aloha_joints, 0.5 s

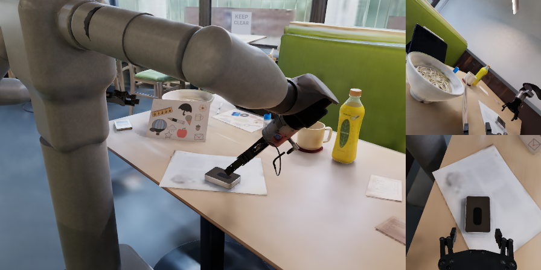R joints 53 83 -79 -86 32 -22 73, 294 -333 73, -14 63 -76, 98 22 0, 71. L joints 38 22 -20 -107 -49 25 -62, 293 208 119, 62 -78 -1, -57 -46 68, 31. Camera -290 -893 511, 58 70 -40, 77 -64 0
[0.670, 0.379, -0.350, -1.870, -0.852, 0.428, -1.074, 0.44, 0.923, 1.440, -1.387, -1.505, 0.566, -0.391, 1.271, 1.00]

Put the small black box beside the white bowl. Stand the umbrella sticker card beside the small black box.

[0.512, 0.374, -0.241, -1.759, -0.814, 0.419, -1.023, 0.43, 0.892, 1.393, -1.412, -1.525, 0.525, -0.365, 1.183, 1.00]
